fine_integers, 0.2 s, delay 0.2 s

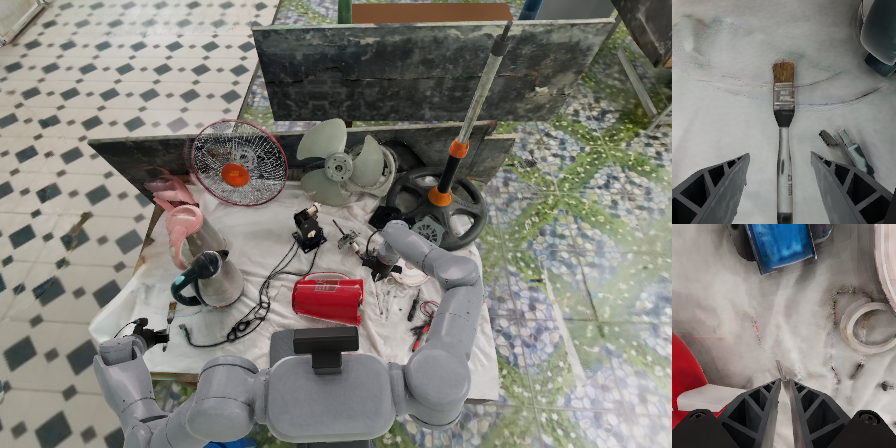R 436 -164 60, -16 20 -97, -19 -97 -17, 5. L 279 595 63, 53 1 -85, 0 -100 -2, 42. Camera -96 -20 1329, 52 -1 -85, -4 -100 -2
43560,-16402,6005,-29294,2650,2637,478,27898,59463,6265,-30042,139,-8657,4164

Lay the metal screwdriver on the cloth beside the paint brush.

43560,-16402,6005,-29301,2637,2624,0,32058,60985,14549,-28062,1577,-9806,4164
